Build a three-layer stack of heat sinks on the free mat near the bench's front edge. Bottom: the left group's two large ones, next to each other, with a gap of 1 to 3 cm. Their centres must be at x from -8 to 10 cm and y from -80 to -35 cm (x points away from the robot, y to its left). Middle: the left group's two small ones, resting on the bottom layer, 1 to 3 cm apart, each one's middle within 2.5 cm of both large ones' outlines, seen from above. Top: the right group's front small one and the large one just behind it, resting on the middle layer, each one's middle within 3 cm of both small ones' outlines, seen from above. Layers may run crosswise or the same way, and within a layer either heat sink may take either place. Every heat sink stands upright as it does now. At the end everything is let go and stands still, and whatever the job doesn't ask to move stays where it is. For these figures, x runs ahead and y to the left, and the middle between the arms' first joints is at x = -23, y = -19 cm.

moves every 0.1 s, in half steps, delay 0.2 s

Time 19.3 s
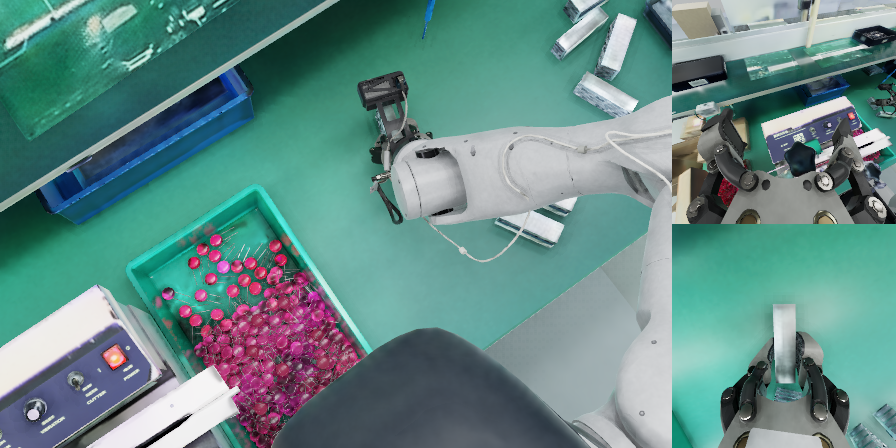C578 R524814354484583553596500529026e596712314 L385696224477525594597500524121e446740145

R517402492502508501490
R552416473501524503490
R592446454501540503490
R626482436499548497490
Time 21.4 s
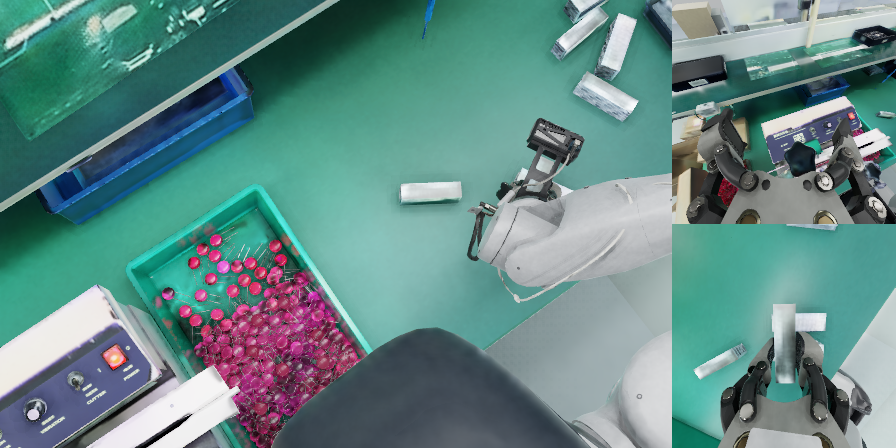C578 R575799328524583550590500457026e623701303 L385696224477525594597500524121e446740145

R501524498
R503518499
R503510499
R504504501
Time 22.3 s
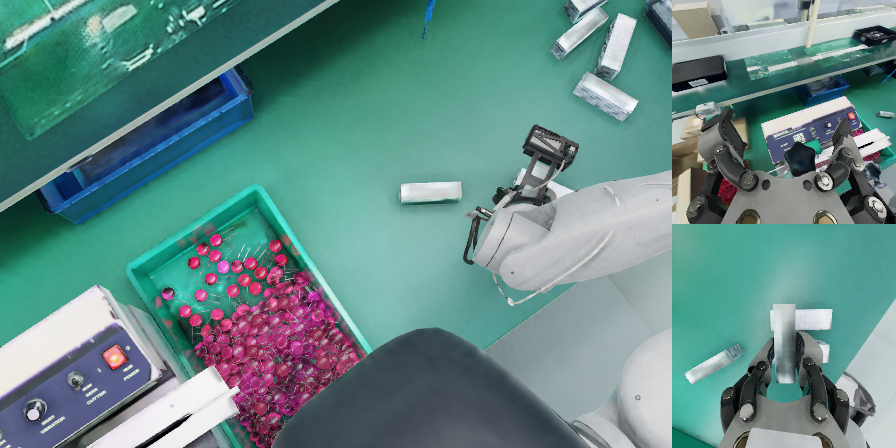C578 R574803327525583550590500456026e621702305 L385696224477525594597500524121e446740145

hold
R500500500500500500514
R500500500500500500512
R500484500500500500510
R500468500
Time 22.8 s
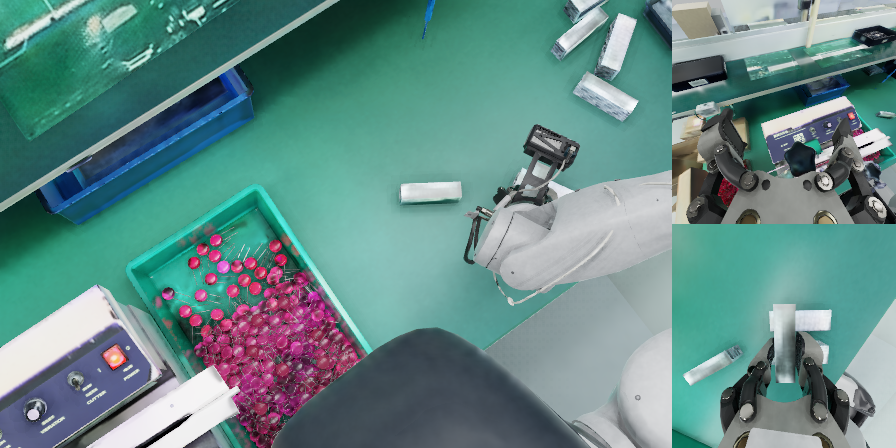C578 R575803327525583550590500456031e621702304 L385696224477525594597500524121e446740145

R492436502499506502500
R483414503498512503500
R450436510494536508514
R424468512490558510514
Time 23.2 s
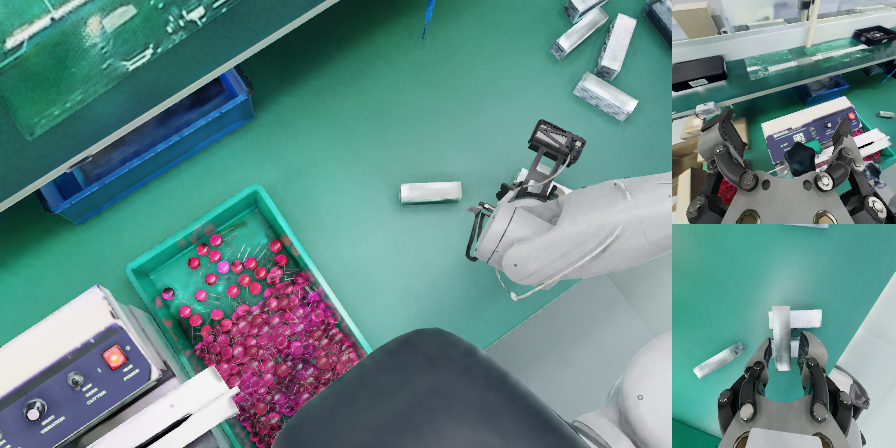C578 R575795326527584548588498453036e622700304 L385696224477525594597500524121e446740145

R398496522493566514508
R390512527493570517500
R393534519492574519500
R395548516495574518500e396514528
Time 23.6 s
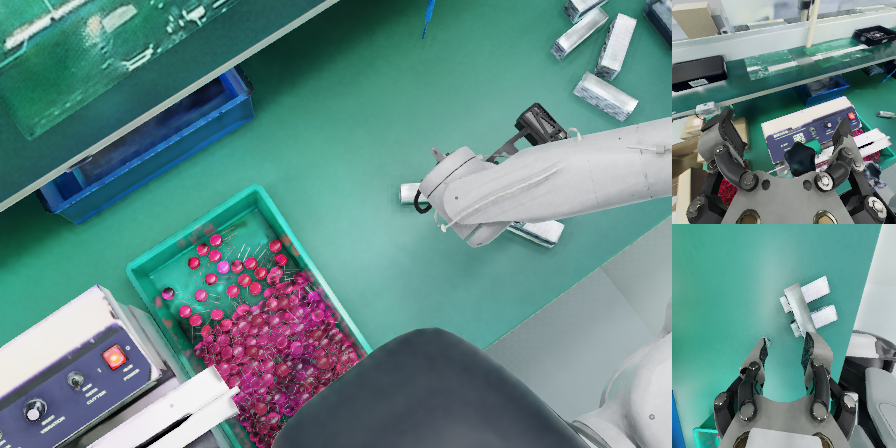C578 R561791327537589526560499420049e608698312 L385696224477525594597500524121e446740145

R416546510495560514500e416514518
R433536513498546511500
R461524505500528507500
R478512500499514504500
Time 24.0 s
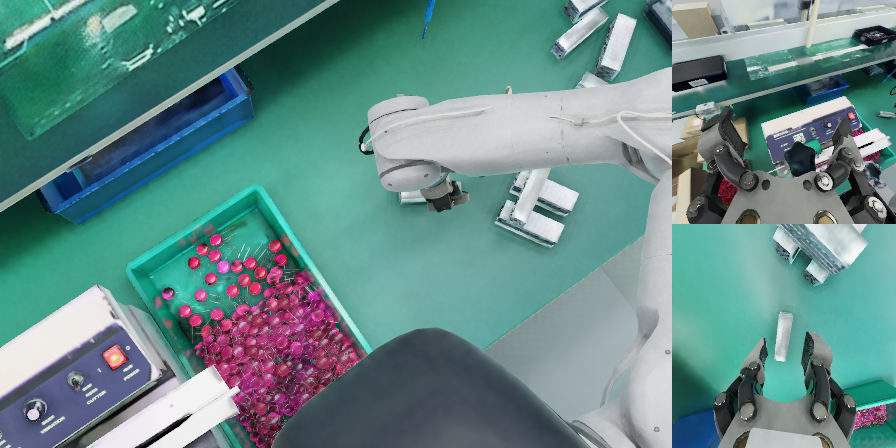C578 R542799330533594505515500401049e591701318 L385696224477525594597500524121e446740145

R489504498
R494500501
hold
hold
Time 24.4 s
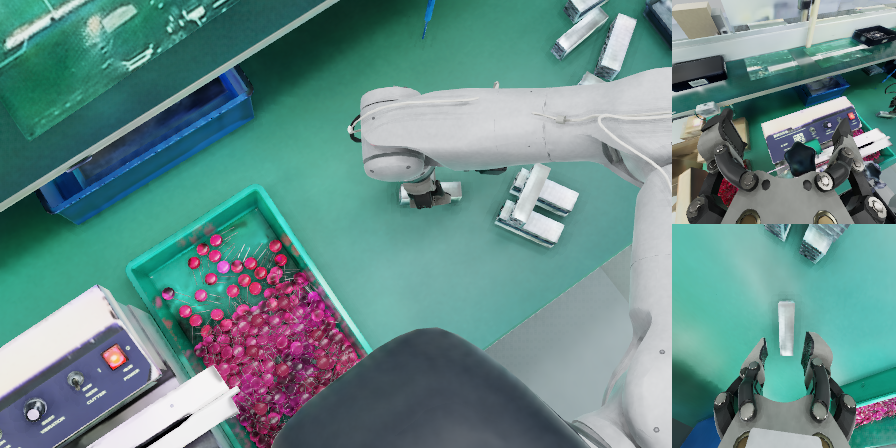C578 R538802330531595501505500400049e587703318 L385696224477525594597500524121e446740145

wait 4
R504522498
R508544498
R512558496
R509560497
R507542497
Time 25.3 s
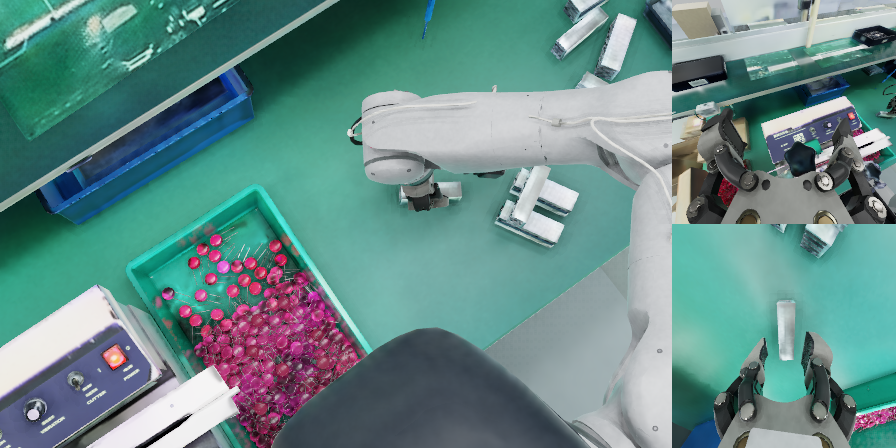C578 R538807330530595501504500400049e586705318 L385696224477525594597500524121e446740145

R506524499
R503510499e503516495
R503504499e505514496
R501502498500500500460
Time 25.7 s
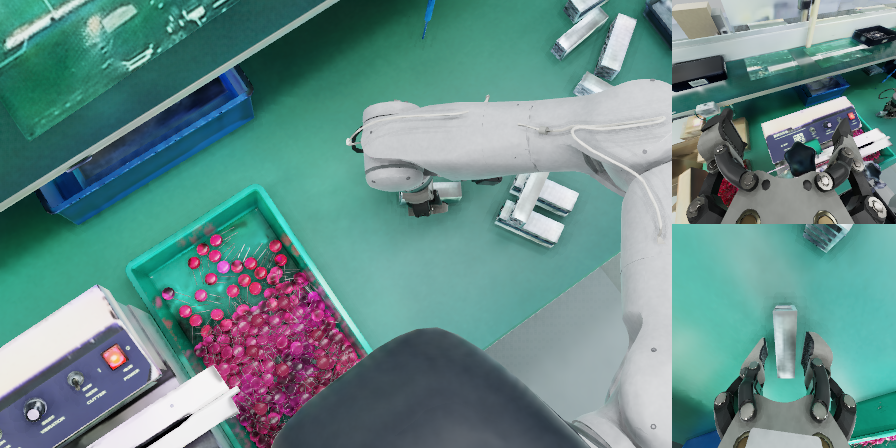C578 R539814330530595501504500400049e584709317 L385696224477525594597500524121e446740145

R504502501501500498460
R503500502501500498463
R502500501500500500474
R502500501500500500474
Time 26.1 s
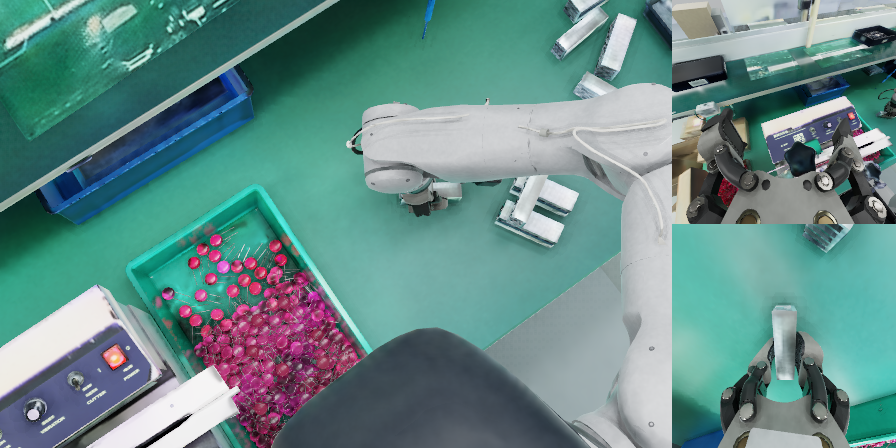C578 R539815330531595501504500400026e584710316 L385696224477525594597500524121e446740145

R502500501500500500474
hold
R500488500
R500474500
R506440499500494500490
R513414499502488501490
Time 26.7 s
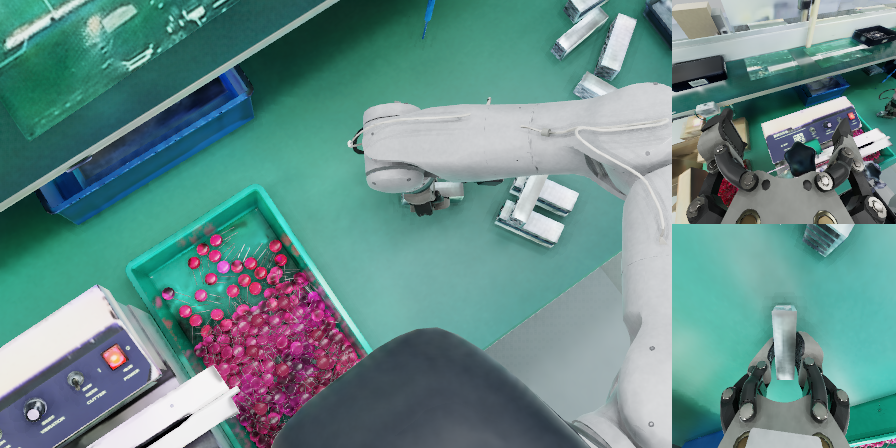C578 R540813330531595501504500400026e586709317 L385696224477525594597500524121e446740145

R548404494501464503490
R584406487501442503490
R613430480500432500490
R622452477499426502490
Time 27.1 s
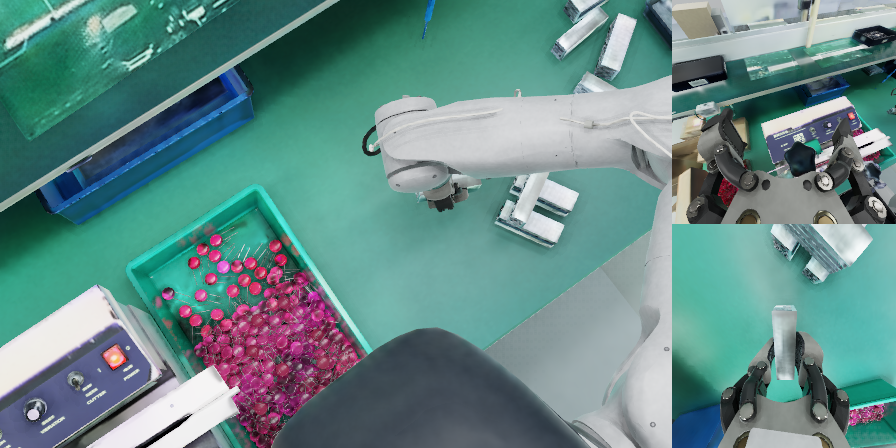C578 R549795328530595510531500405026e601701313 L385696224477525594597500524121e446740145

R626482472497428501490
R625500469497430501490
R608508469497444501490
R595508470498456499490
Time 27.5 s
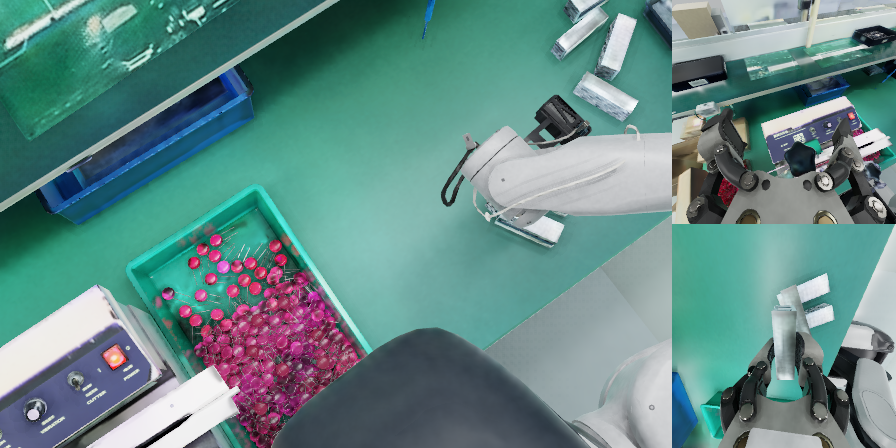C578 R572789326519595525578501437026e627695299 L385696224477525594597500524121e446740145

R561506478497474498490
R545504484498478496490e518454474
R533506484496486495490e509470487
R518504488
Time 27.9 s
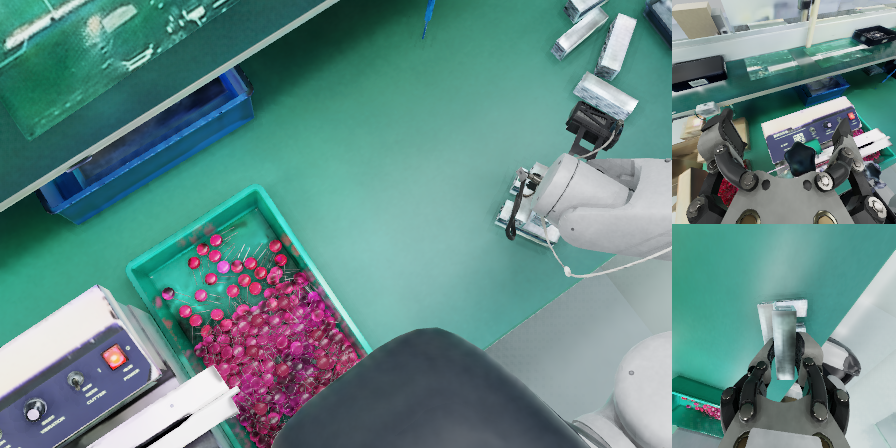C578 R582790323512595528589502454026e639692286 L385696224477525594597500524121e446740145

hold
hold
hold
hold
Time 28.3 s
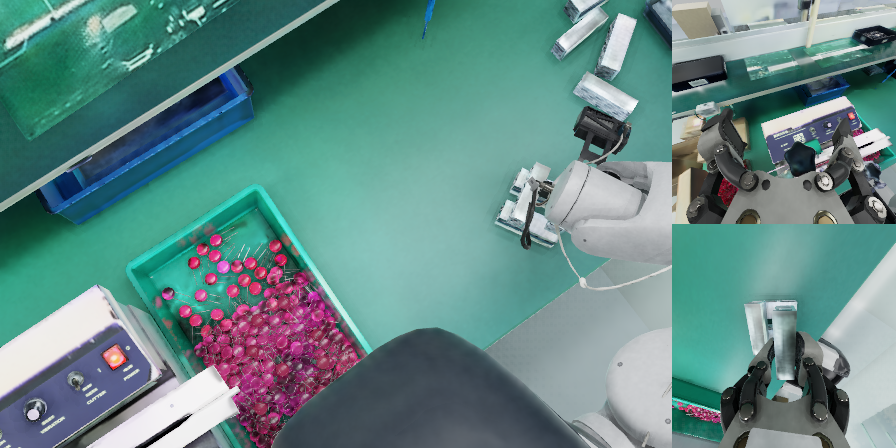C578 R585791321513595527590500457026e640689285 L385696224477525594597500524121e446740145

hold
R499520502
R500542500
R503560495
R502562494499502497490
R502544494
R500528493
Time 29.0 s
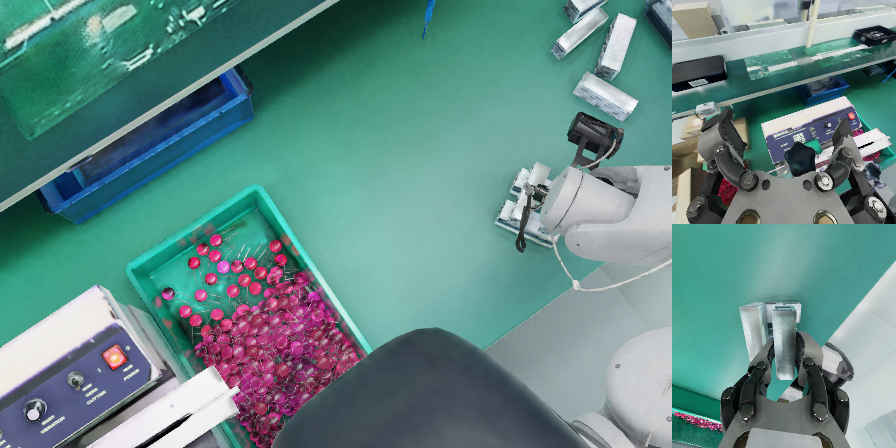C578 R585799322513595528590501456026e638691287 L385696224477525594597500524121e446740145

R501512498
R503506499
hold
hold
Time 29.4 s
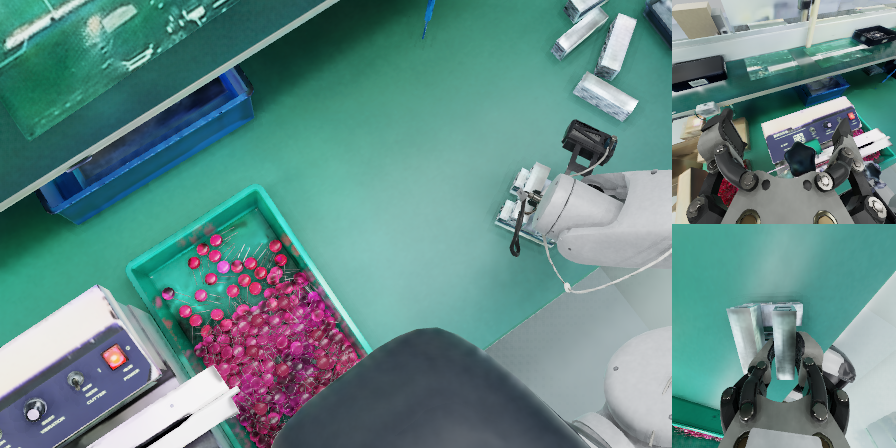C578 R584803322514595528590500456026e637694290 L385696224477525594597500524121e446740145

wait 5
R500500500500500500514
R500498500500500500508
R500484500500500500506
R500468500
R502436508502494501500
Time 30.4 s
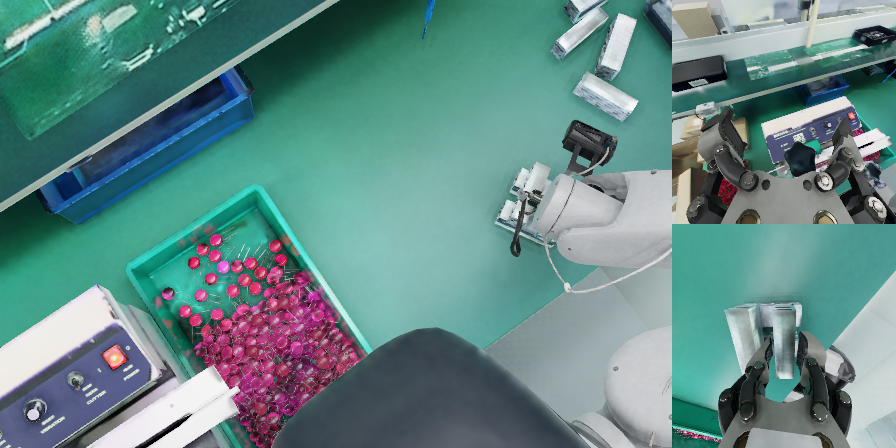C578 R585803321514595528590500456034e637694289 L385696224477525594597500524121e446740145

R504412515502490501500
R521432543508470498511
R535466565514450497511
R555492572512440493507
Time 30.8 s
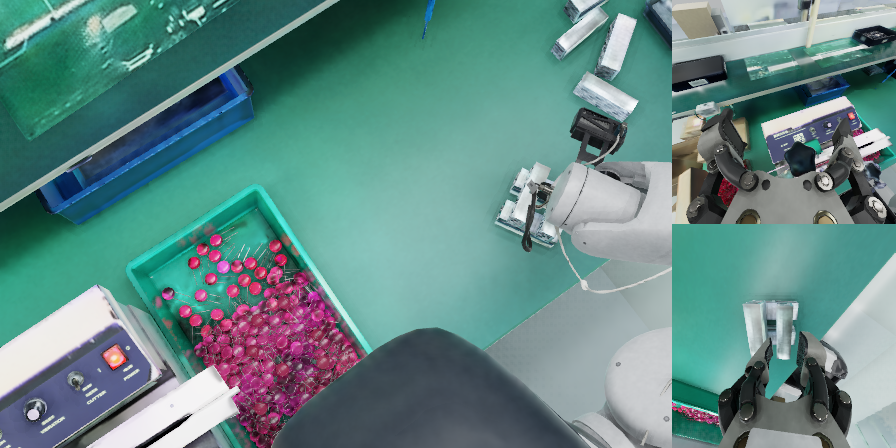C578 R585791323511595529593500463036e640687284 L385696224477525594597500524121e446740145

R564498580513432495500
R572508583513428495500
R577518579513436495500
R567528579513438499500
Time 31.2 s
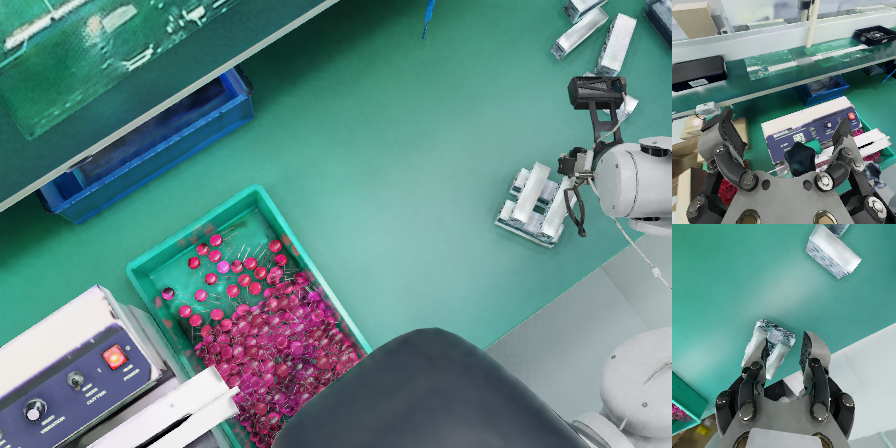C578 R591789339493591541599503510044e642678280 L385696224477525594597500524121e446740145

R563536579512436501500
R562540576511438502500
R559540577511438505500
R550536568508450506500
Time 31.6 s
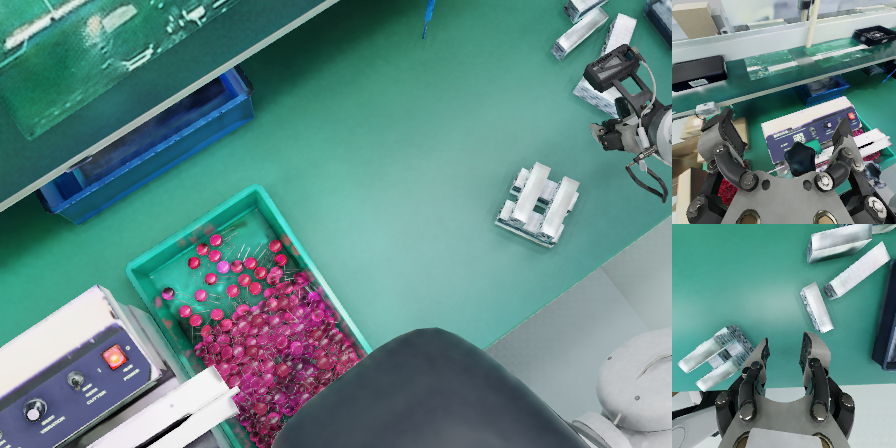C578 R604795356468586539578501562044e640680283 L385696224477525594597500524121e446740145

R538532557507462504500
R517518538505478503500
R509508523503492502500
R498500511
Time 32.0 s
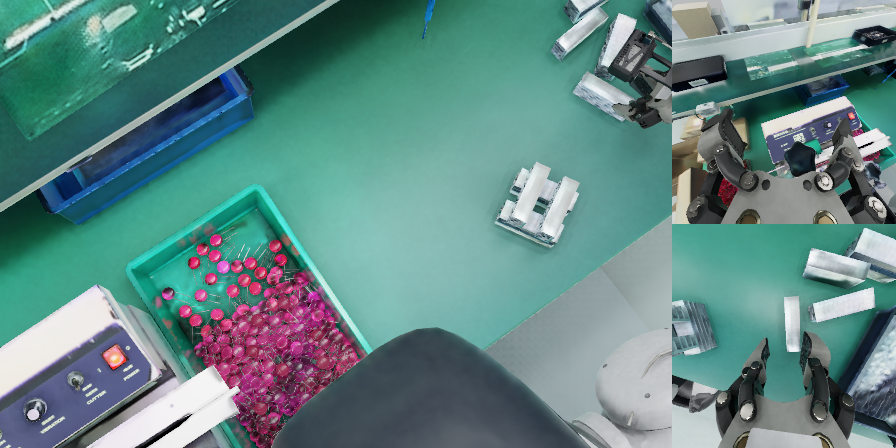C578 R611801365455584531557500582044e637691289 L385696224477525594597500524121e446740145

R497498508
R497496505
R497496505
R498496503
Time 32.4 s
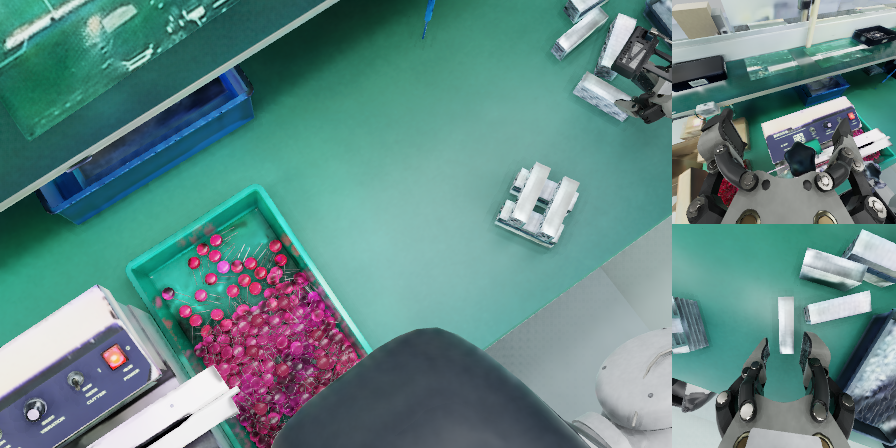C578 R612802367453583531555500584044e636695291 L385696224477525594597500524121e446740145

R498496503
R498498503
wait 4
R499522502
R501544503500498500500
R499560497
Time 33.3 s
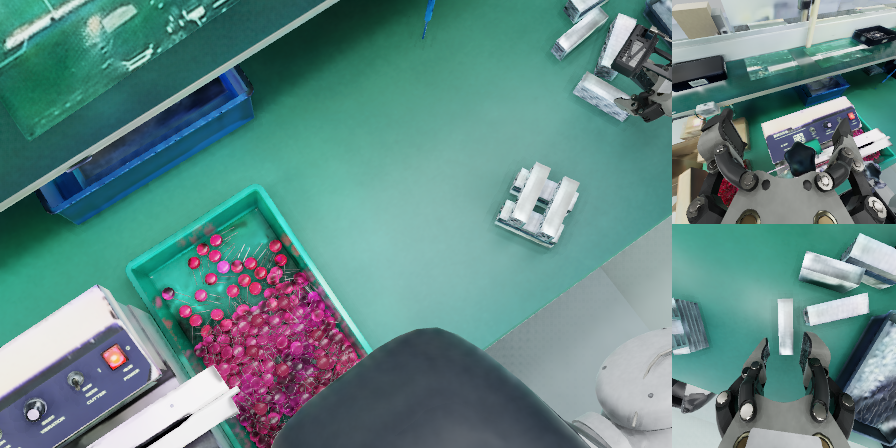C578 R612802368453583531555500584044e636696291 L385696224477525594597500524121e446740145

R501564496
R500546493
R502528494
R502512497
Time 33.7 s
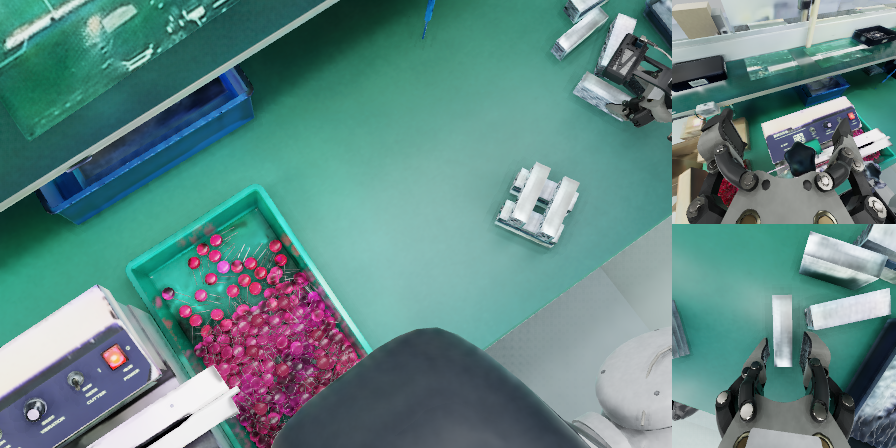C578 R611811369453582531554499584044e633703293 L385696224477525594597500524121e446740145

R503508495
R503506495498498499460
R503506495498498499460
R501502498500500500469
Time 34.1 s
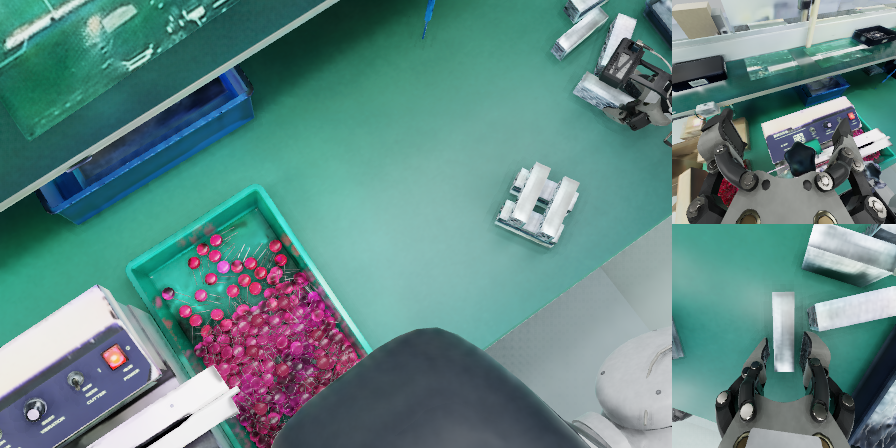C578 R611814368453583531554500584037e632705294 L385696224477525594597500524121e446740145

R501502498500500500474
R501502498500500500474
R502502497498500499474
hold
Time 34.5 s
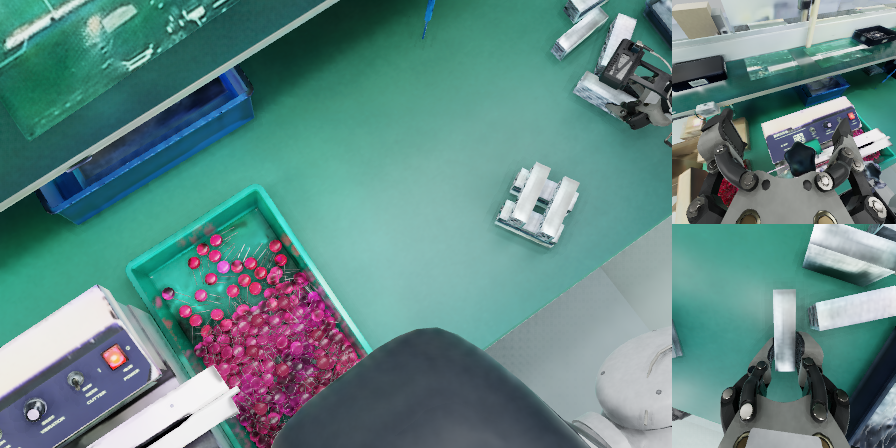C578 R611814368453583530553500584026e631706294 L385696224477525594597500524121e446740145

hold
hold
R501490498
R501476498
R495442494
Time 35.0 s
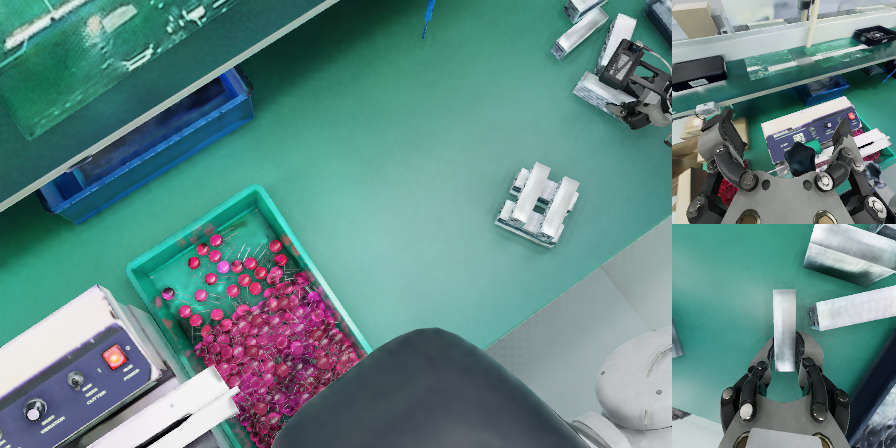C578 R612814368453583529553500585026e632703293 L385696224477525594597500524121e446740145

R490414490
R469398460503498502490
R450398432503496502490
R437416401499492502490
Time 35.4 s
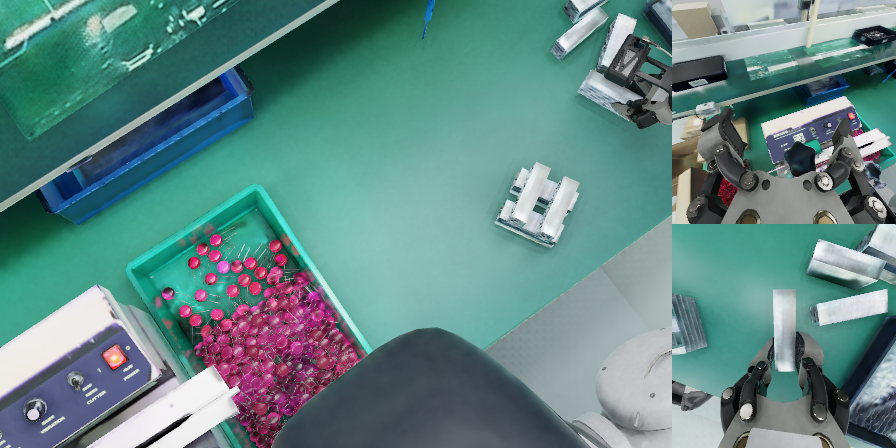C578 R609800364453583530553500584026e637691289 L385696224477525594597500524121e446740145

R432432393500492500490
R428458388500492500490
R428478388499492502490e492438476
R431496388499492502490e491454489
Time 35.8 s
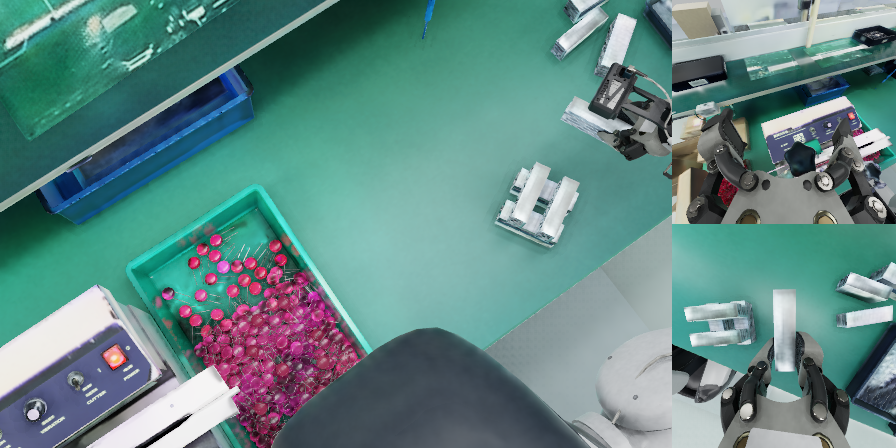C578 R595787343452583528549499587026e640673280 L385696224477525594597500524121e446740145

R433504389500492500490
R440506406499494502490
R450504425497494501490
R470502455
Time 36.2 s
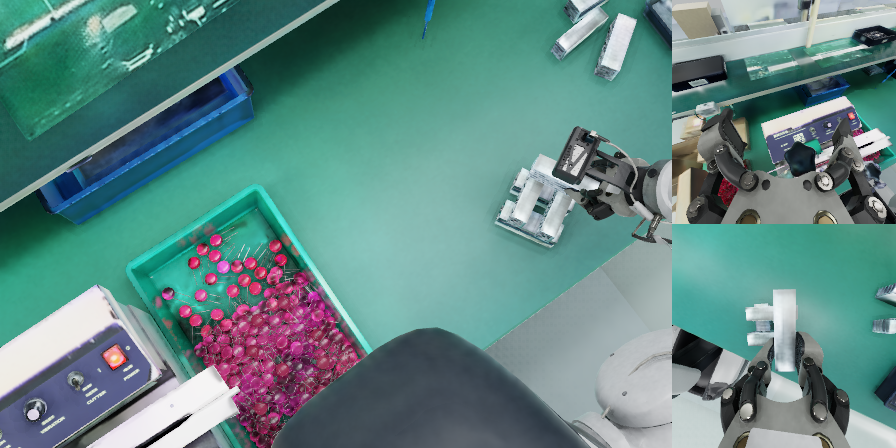C578 R584787325451583526545499589026e639666277 L385696224477525594597500524121e446740145

R482500476
R496498492
R498498496
hold
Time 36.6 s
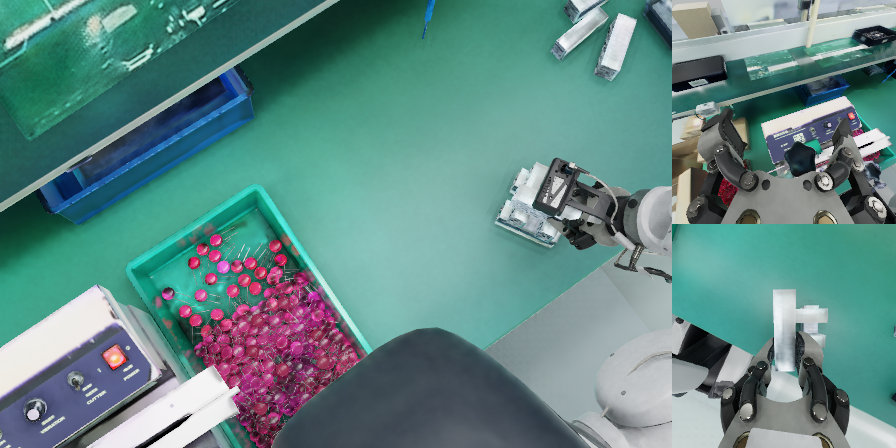C578 R578788316450583524544500590026e639665277 L385696224477525594597500524121e446740145

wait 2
R499508502
R502516501
R503522499
R503522499
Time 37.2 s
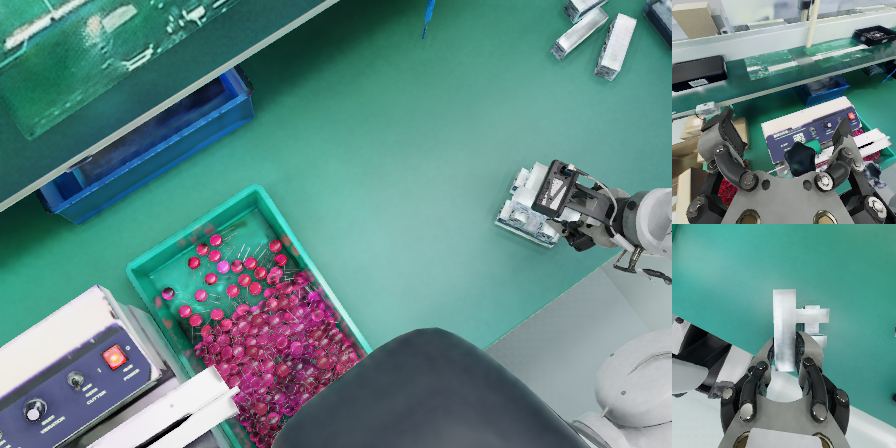C578 R578789316450583525543500590026e639666277 L385696224477525594597500524121e446740145

R500516500
R500510500
R500506500
hold
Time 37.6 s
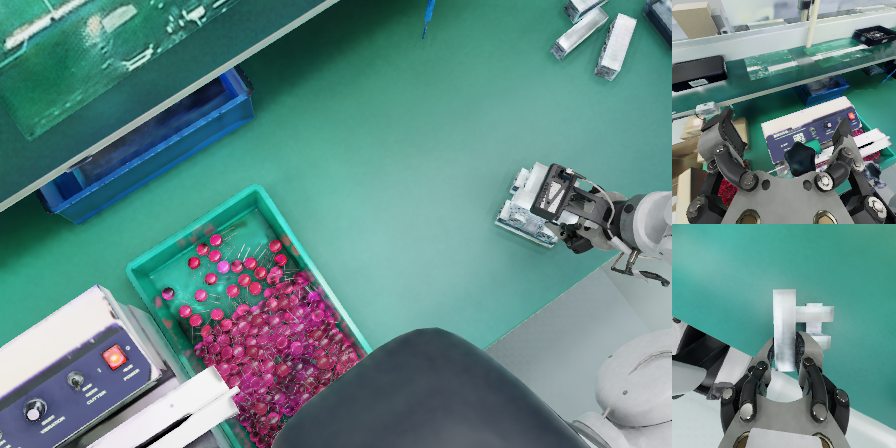C578 R579792316450583524544500590026e639669279 L385696224477525594597500524121e446740145

hold
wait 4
R502498501500500500514
R500498500500500500513
R500482500500500500511
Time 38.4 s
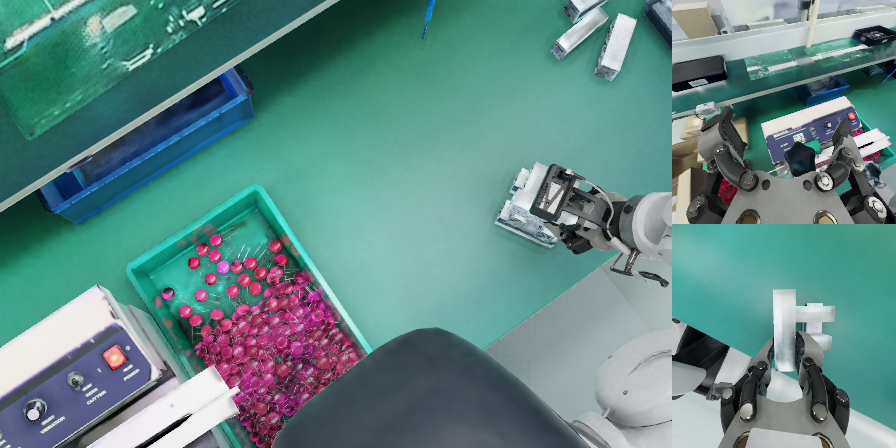C578 R579793316450583524544500590026e639669279 L385696224477525594597500524121e446740145

R500468500
R502436511500506500500
R505414521500510500500
R526434561501530496511
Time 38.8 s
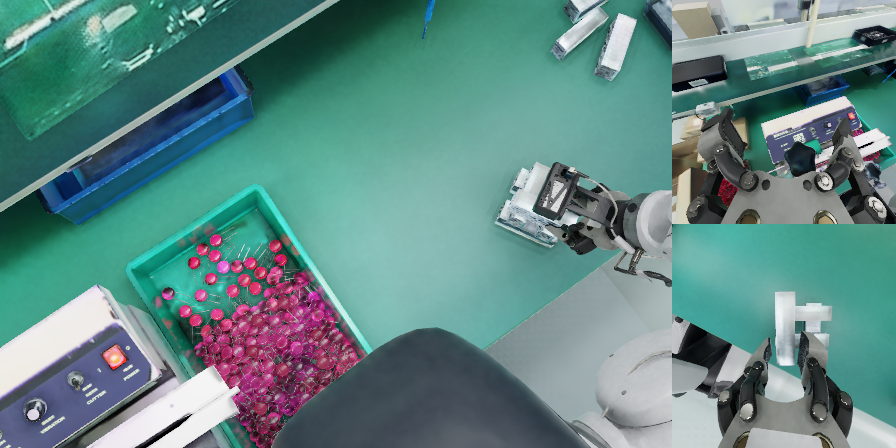C578 R579788316450583524544501590037e639666277 L385696224477525594597500524121e446740145

R546466596498552492511
R551488617495562489518
R551496624493566493513
R549514627492568494507
